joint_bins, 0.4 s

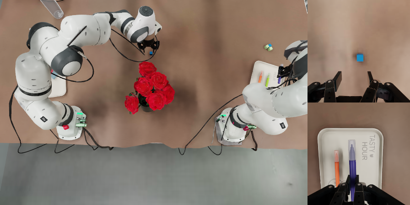R joints -66 -11 18 -158 8 148 -37, 257 -818 113, 1 0 -100, -30 -95 -1, 13. L joints -46 34 -3 -98 0 132 -47, 444 24 86, -2 -1 -100, -2 -100 1, 60. Camera -158 -11 1122, 23 0 -97, 1 -100 0

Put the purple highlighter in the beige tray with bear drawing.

118 148 123 128 117 147 132 1 128 128 128 128 128 128 128 173
